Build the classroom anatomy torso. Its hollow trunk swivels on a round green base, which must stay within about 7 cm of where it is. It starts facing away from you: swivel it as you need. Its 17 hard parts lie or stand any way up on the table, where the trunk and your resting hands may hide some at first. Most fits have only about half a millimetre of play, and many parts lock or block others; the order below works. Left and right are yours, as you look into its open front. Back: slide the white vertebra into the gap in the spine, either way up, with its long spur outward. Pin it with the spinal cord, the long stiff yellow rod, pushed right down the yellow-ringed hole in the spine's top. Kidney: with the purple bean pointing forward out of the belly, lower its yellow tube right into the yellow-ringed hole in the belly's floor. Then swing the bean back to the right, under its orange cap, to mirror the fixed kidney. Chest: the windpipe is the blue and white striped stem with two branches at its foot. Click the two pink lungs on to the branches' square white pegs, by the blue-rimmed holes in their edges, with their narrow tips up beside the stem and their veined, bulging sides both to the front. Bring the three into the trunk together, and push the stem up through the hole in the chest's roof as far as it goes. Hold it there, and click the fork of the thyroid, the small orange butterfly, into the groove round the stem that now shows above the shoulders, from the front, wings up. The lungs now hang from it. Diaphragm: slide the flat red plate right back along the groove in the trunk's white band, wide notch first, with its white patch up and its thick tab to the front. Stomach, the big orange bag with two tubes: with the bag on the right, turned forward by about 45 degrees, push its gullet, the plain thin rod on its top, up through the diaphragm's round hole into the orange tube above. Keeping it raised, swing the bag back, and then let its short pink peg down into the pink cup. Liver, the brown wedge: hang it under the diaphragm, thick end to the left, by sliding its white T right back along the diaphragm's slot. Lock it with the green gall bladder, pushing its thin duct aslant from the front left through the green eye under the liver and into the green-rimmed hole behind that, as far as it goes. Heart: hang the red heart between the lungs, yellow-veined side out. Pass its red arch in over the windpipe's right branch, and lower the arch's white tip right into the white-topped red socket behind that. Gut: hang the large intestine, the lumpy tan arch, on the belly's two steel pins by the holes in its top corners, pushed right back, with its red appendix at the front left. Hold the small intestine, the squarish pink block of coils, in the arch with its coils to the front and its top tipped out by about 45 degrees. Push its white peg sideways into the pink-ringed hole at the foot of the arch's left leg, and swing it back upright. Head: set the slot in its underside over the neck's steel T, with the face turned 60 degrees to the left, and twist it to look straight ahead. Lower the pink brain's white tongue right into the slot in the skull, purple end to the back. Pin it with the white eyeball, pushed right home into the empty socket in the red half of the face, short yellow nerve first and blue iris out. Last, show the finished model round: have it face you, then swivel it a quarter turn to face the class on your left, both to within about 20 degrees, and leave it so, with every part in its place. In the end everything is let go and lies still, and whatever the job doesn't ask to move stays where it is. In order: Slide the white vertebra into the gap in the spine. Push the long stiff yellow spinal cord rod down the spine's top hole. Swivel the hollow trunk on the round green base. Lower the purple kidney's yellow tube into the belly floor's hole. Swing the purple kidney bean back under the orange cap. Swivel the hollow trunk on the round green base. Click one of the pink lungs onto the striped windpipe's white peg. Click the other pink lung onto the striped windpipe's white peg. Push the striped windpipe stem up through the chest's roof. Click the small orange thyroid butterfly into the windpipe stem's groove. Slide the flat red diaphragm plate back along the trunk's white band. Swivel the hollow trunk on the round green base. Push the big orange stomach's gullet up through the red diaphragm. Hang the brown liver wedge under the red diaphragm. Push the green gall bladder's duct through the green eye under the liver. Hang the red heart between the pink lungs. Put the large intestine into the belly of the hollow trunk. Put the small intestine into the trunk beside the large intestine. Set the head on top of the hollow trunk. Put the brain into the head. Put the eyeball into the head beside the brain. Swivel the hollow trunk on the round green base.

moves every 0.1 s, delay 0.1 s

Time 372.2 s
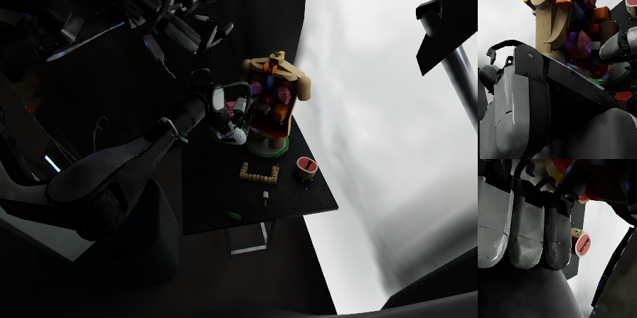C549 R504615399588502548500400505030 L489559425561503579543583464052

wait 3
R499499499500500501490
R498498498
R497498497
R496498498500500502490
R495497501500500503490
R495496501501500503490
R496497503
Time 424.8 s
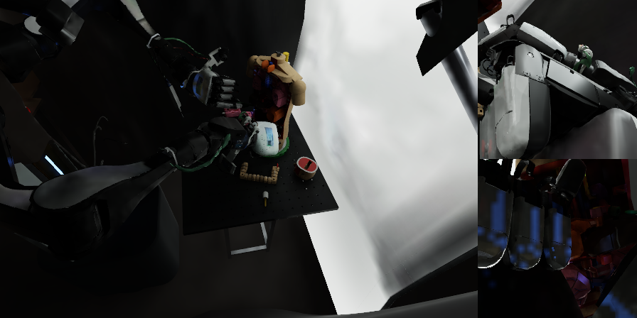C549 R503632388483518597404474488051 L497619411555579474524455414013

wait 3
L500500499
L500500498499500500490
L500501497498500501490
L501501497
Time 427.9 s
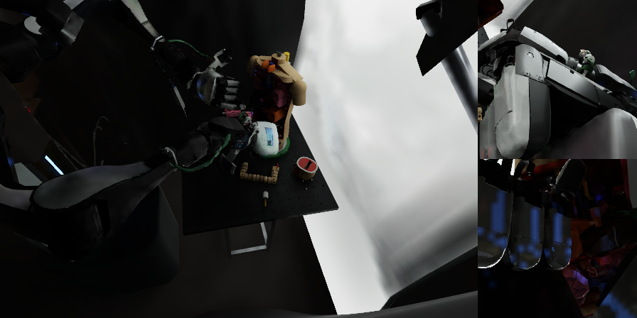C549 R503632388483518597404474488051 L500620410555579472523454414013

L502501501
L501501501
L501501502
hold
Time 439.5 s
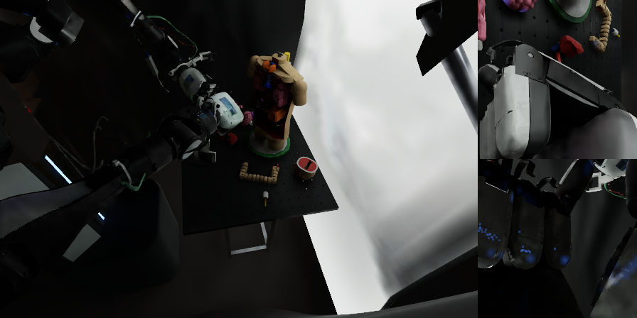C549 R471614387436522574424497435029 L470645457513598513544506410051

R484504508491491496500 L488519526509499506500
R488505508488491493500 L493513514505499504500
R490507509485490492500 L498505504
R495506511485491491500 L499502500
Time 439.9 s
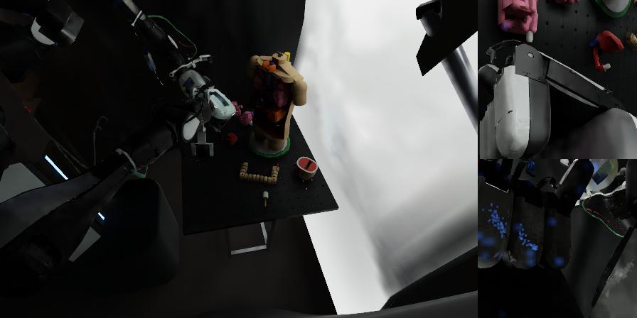C549 R466617388430536561432490428029 L466650465507597522545517412051

R499504512485493489500
R505502512485495487500
R508501513486495487500
R511499515487496486500
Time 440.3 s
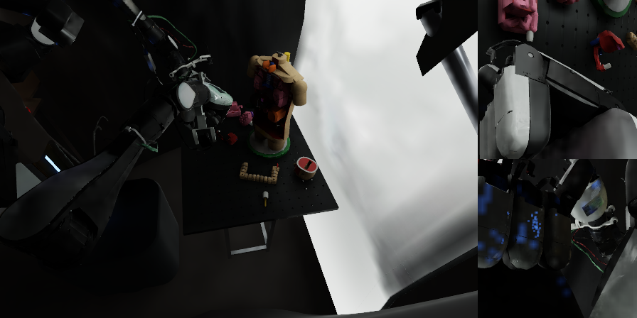C549 R467619392432558546435484425029 L466650465507597522545517412051

R514499516488498485500
R515499518489499484500
R516500519489499484500
R517503521490499483500
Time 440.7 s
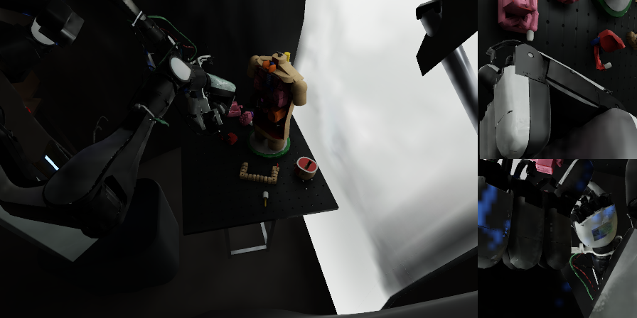C549 R473619396446577534433485427029 L466650465507597522545517412051

R518506523492499483500
R516514525493498482500
R515522525494497482500
R506516517496497490500
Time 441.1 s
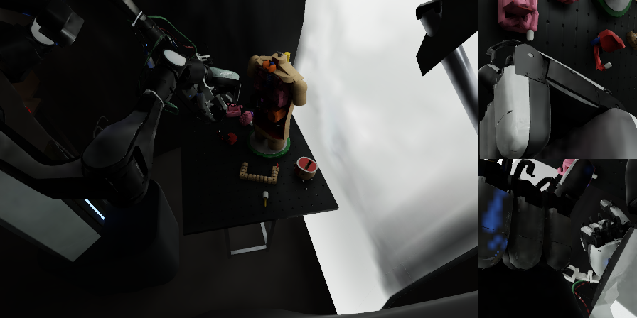C549 R482622404467591525430495429029 L466650465507597522545517412051

R501522514497496493500
R502528514499494492500
R503533512498494491500
R500524508498496495500
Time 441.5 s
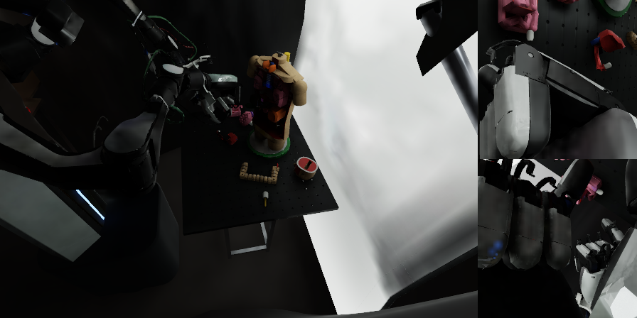C549 R485631409479595521433501425029 L466650465507597522545517412051

R496518506498496497500
R496516504499496498500
R496517502499496498500
R496516501499496499500
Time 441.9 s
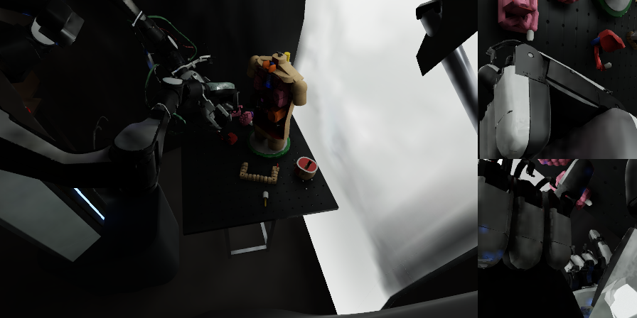C549 R484638411482597518438503422029 L466650465507597522545517412051

R497513501499497499500
R498510502
R498508502500498499500
R498507502
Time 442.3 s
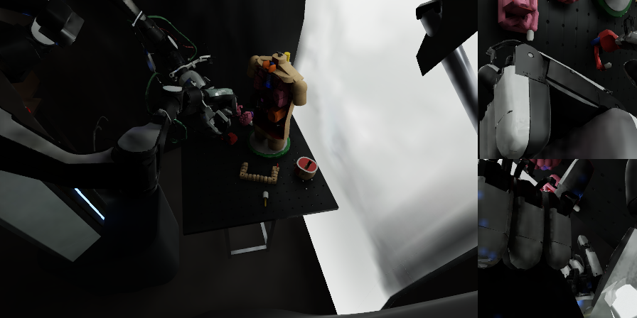C549 R483643411483597517440503420029 L466650465507597522545517412051

R498508501499498499500
R498508501
R498505501
R499502501
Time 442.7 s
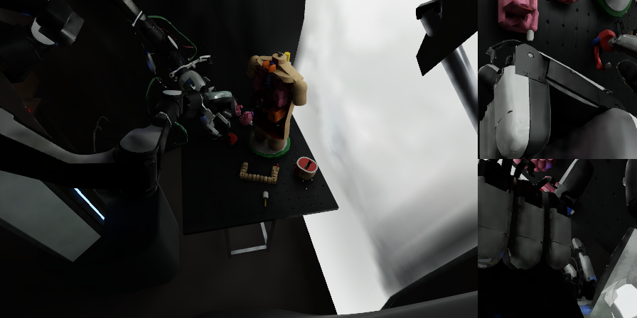C549 R483645411484597515442503419029 L466650465507597522545517412051

hold
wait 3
R498507500501498505500
R496514498502496509500
R496518496502496511500
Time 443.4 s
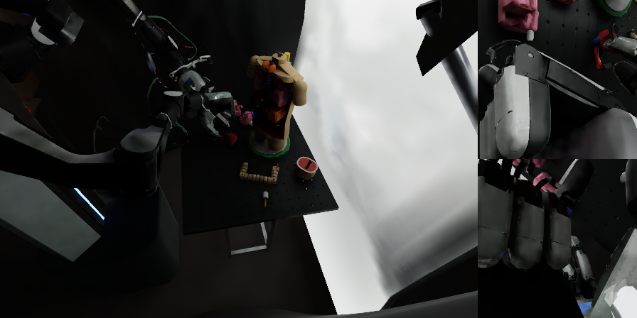C549 R481647413479596516444502417029 L466650465507597522545517412051

R499519494502497512500
R501518495501499507500
R501518498
R500511499499500500472
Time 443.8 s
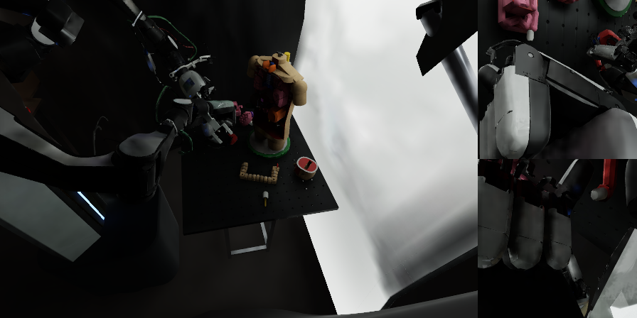C549 R480654411467593518447498415029 L466650465507597522545517412051

R499504500500500500472
R499500501500500500485
R500499501500500499495
R499499501500500500495
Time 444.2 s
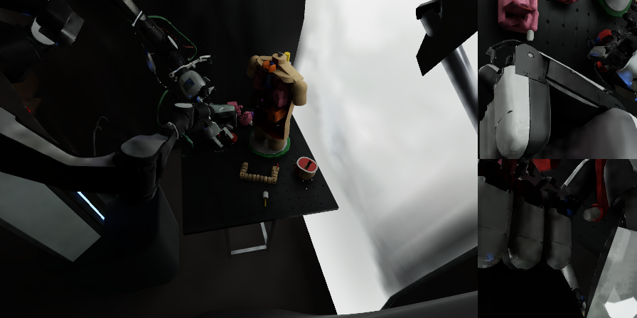C549 R481657411467593518446497416008 L466650465507597522545517412051

R499499501500499500495
R500493500
R501486500
R502478500
R504473498
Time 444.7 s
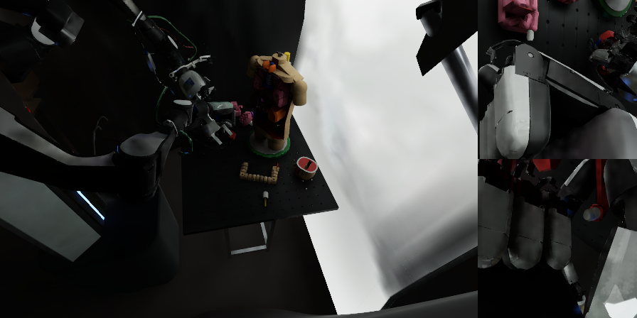C549 R479654412466593517448496415007 L466650465507597522545517412051

R506471497
R505471497
R504482498
R502492499
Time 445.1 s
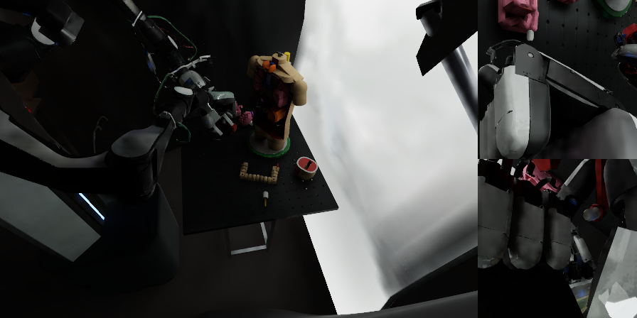C549 R481644411467593517448497415007 L466650465507597522545517412051

R501499499
hold
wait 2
R505502490497500495495 L506493488495502499500
R510504482494499491495 L512485477491503498500
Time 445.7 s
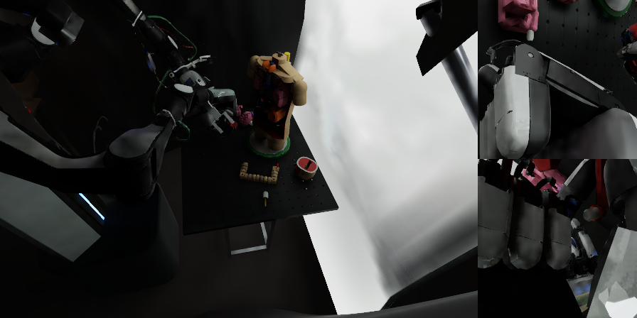C549 R481642411468593517448498415007 L466650465506598521545516412051

R511505478493499490495 L516480471489504496500
R511504478493499490495 L515478471489505496500
R511502478493499489495 L513478471489505497500
R509502480494499490495 L512478473490505497500
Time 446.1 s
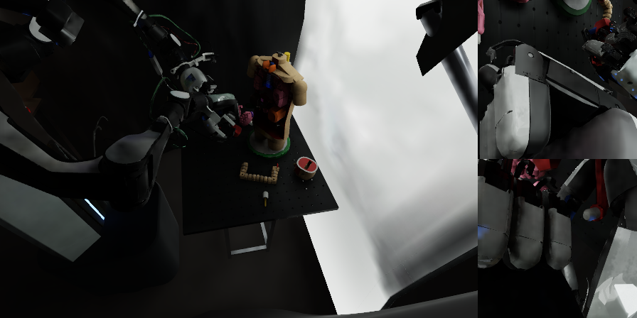C549 R486644403481598508449497414007 L471644454509599506540502409051

R509501480494498490495 L511476473491506497500
R509499480493498489495 L510475473491506497500
R509498480493499490495 L510475473490506497500
R508497481493498490495 L507475474491507498500
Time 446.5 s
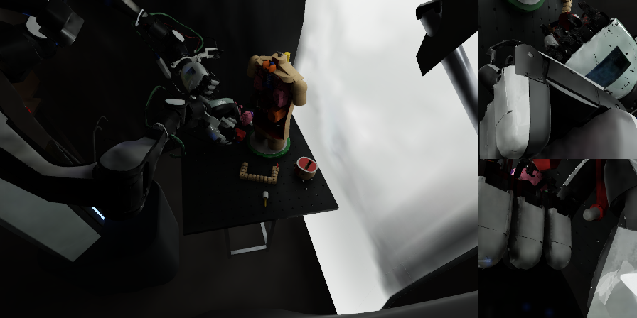C549 R489644396495600498451496413007 L474635443511599491534488407051

R508496481493498489495 L506473473492507498500
R508496481494498490495 L506473474492507497500
R507495482494498490495 L504472474492508497500
R507493482493498489495 L502472474492509498500
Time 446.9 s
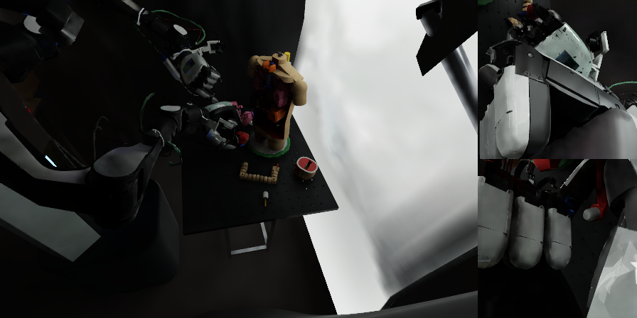C549 R492642389510599489453495412007 L476626433511597479525477406051

R506493483493499490495 L502472474493509498500
R505493484494499490495 L502471475495510498500
R505491484494498489495 L501469475495510498500
R504491484494498489495 L501469476495510498500
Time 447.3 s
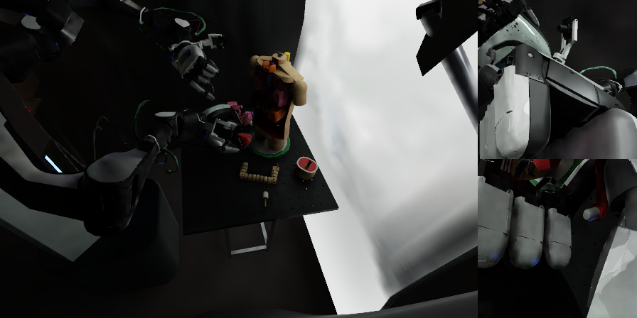C549 R495639383525595481454494411007 L476615423507595469513469406051

R504490484494498490495 L500470477497510498500
R503488485493498490495 L500469477499511498500
R503488486494498490495 L500468477499511498500
R502487486494498489495 L502467477501510497500
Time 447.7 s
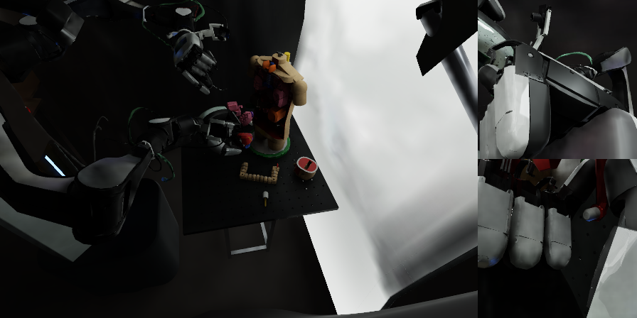C549 R497634377539588474456493410007 L475604415502594465501465406051

R501486486494498489495 L503467476503510497500
R500486487494498490495 L504467476503509496500
R500485488494498489495 L505468474504508495500
R499484489494498489495 L506469473505508496500
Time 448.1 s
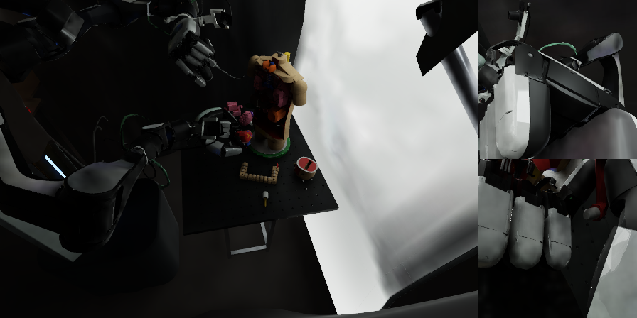C549 R497629373553579468458491410007 L475593407500595469490469406051

R498485489494498490495 L507470473505507496500
R497484490495497490495 L508472470505507495500
R497483490495497489495 L507475467505506495500
R497482490494498489495 L507477466505506495500
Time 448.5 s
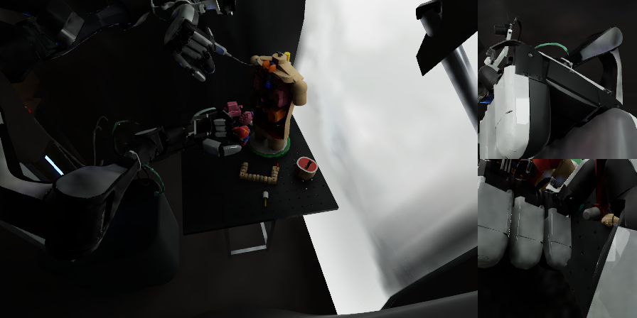C549 R496622369565567465460490409007 L478582397502597475481476405051

R495482491494498489495 L506481464505506495500
R494481492495498489495 L505484462504506496500
R493482492495498489495 L503486462504506496500
R492481493495498489495 L501490460503506497500
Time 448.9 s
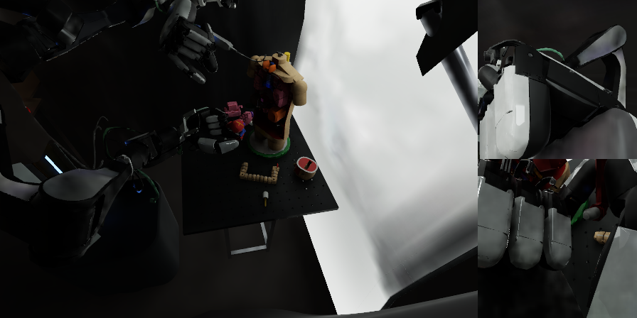C549 R494615366576553462461489408007 L480576384505598481473483405051

R491480493495498489495 L500493459503506497500
R491480494495497489495 L500496460503506497500
R489478494495497488495 L500498475502504498500
R488477493495498488495 L499500489
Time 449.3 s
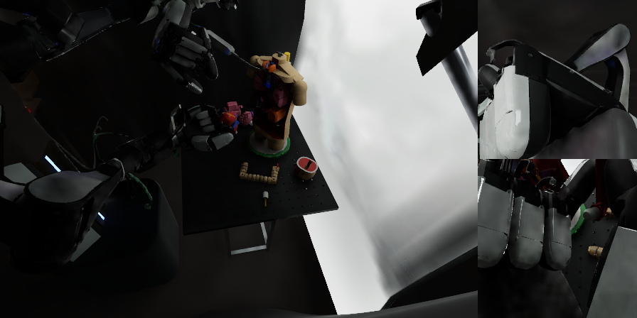C549 R491607364584538462463489408007 L480573371507598484466487407051

R489480494496498489495
R491484496497498491495
R492488497497499493495
R493490498498499495495
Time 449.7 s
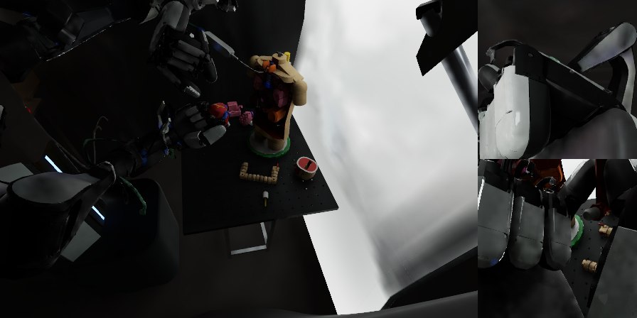C549 R487600363590523462464489407007 L480573369507598484465488407051

R494492499499499496495
R495492499499499496495
R496493498499499497495
R496493498499499497495
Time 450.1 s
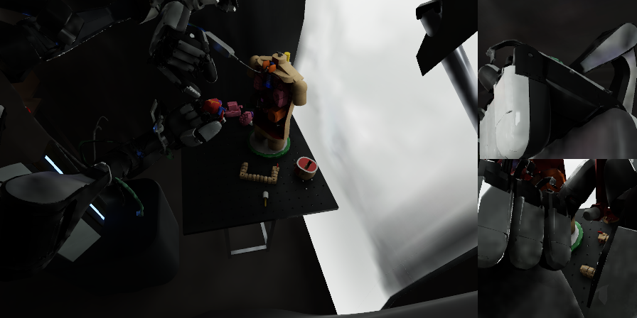C549 R485597362591518463465489407007 L480573369507598484465488407051

R496493498498500496495
R497495499499500497495
R498498500
hold
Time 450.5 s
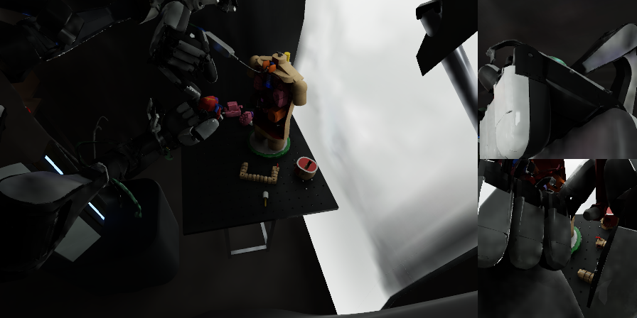C549 R484594362592513463465489407007 L480573369507598484465488407051

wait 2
L501510500499503496500
L503518501499506492500
L501522503500506494500
L499515502500505497500
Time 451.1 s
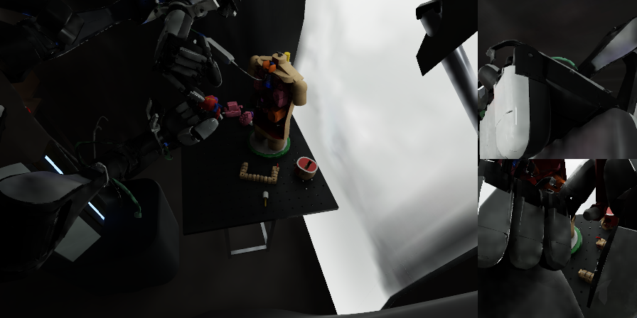C549 R483594362592513464465489407007 L482577369515597483460490409051

L498511500
L499509498
L500509498
L500505498
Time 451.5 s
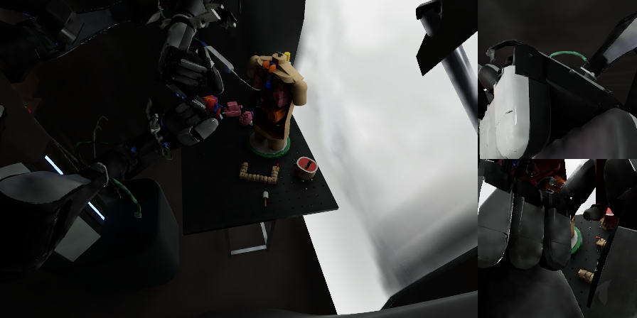C549 R483594362592513464465489407007 L482582370516597482457491410051

L499505498
L499506498
L500507497
L500507497
